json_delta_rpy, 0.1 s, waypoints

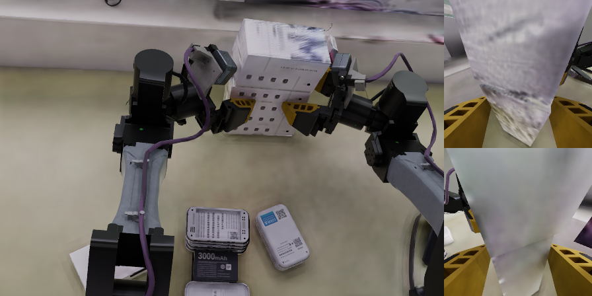R 634 -98 116, 44 90 -7, 89 -44 -7, 75. L 637 5 118, 36 -92 -12, -92 -37 9, 73. Camera 152 199 847, 44 -19 -88, -9 -98 16

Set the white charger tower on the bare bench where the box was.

{"right": {"position": {"x": 5.0, "y": 5.5, "z": -25.1}, "rotation": {"roll": -1.3, "pitch": -4.8, "yaw": -0.3}, "grip": 0.38}, "left": {"position": {"x": 2.8, "y": 3.2, "z": -24.8}, "rotation": {"roll": -0.2, "pitch": -5.9, "yaw": -0.1}, "grip": 0.35}}
